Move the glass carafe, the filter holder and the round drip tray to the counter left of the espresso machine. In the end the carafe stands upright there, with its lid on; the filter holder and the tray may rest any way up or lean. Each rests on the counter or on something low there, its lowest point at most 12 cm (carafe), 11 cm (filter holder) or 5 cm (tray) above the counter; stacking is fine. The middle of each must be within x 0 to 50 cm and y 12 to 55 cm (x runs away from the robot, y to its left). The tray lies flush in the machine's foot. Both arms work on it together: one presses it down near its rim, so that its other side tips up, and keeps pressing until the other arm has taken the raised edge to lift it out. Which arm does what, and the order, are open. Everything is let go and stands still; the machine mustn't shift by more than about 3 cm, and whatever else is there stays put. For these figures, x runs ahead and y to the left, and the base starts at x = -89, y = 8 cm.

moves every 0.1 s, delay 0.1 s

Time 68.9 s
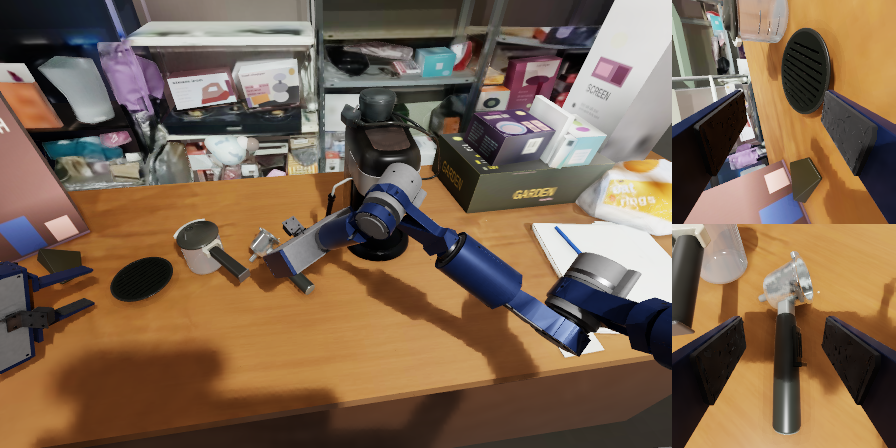C541 R470622368450570551571500570059e574595311 L384621345531546583485589457058e399636249 E498542

hold
hold
hold
hold
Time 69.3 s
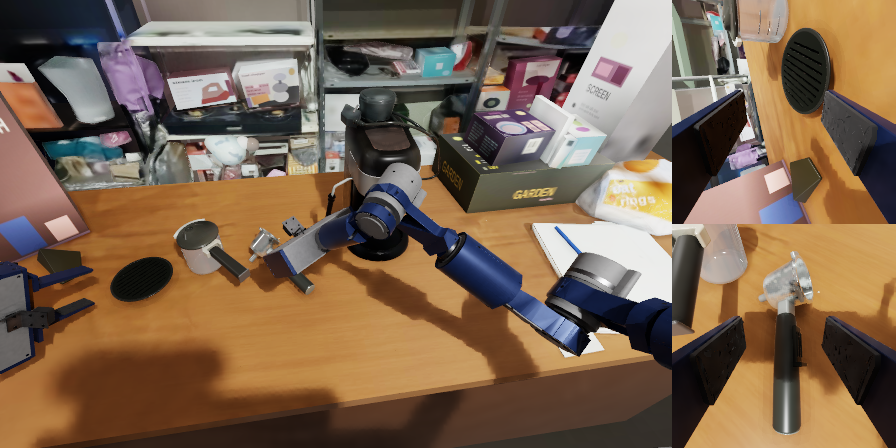C541 R470622368450570551571500570059e574595311 L384621345531546583485589457058e399636249 E498542

hold
hold
hold
hold
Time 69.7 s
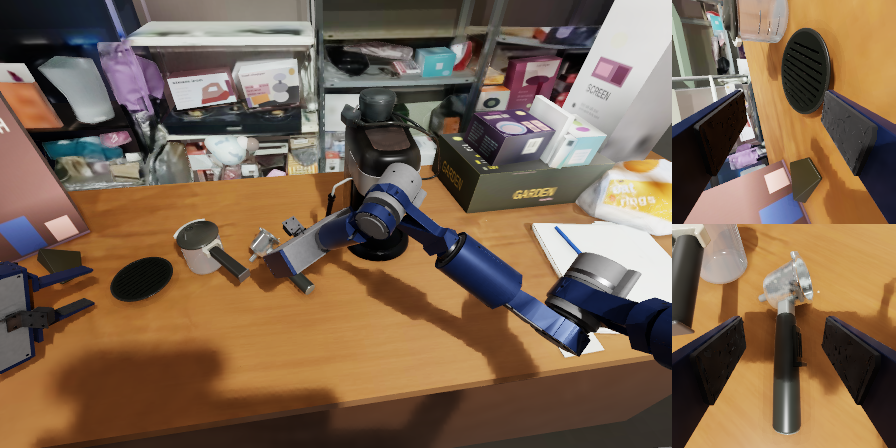C541 R470622368450570551571500570059e574595311 L384621345531546583485589457058e399636249 E498542

hold
hold
hold
hold
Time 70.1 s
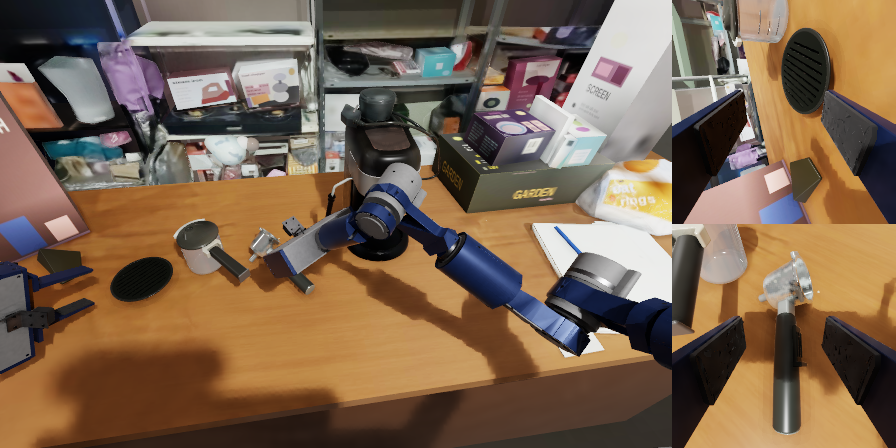C541 R470622368450570551571500570059e574595311 L384621345531546583485589457058e399636249 E498542

done
